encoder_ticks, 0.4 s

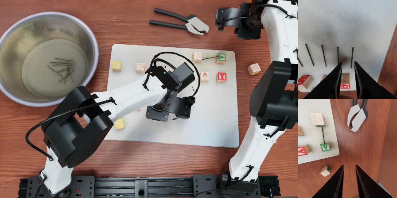R joints -7 123 109 -58 -1 -91, 488 -317 135, 31 -4 -95, 94 -12 32, 25. L joints -51 119 83 -53 -1 50, 241 -47 38, 0 0 -100, -98 19 0, 27. Camera 16 -7 856, 31 -1 -95, -1 -100 1
1970,3448,3288,1393,2042,1015,25,1469,3404,2988,1441,2042,2615,27

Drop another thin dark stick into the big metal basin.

1970,3448,3288,1393,2042,1015,27,1462,3421,2958,1476,2044,2620,28
